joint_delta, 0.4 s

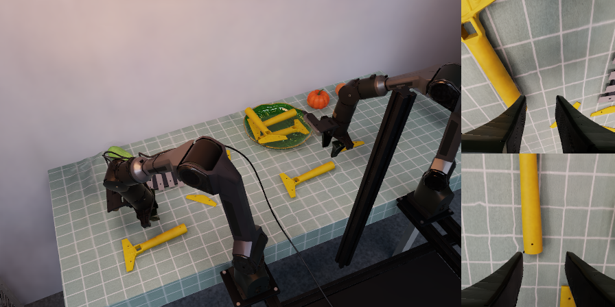R joints 28 97 -57 8 50 -67, 261 -123 86, 2 11 -99, 100 1 2, 40. L joints 45 107 -66 -20 64 -21, 261 463 82, 10 -30 -95, 96 -23 17, 28. Camera -459 557 1016, 64 -29 -71, -42 -91 0

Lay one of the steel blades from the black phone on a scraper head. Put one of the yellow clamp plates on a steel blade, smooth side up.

R401490499476533418501 L421510456523490554499
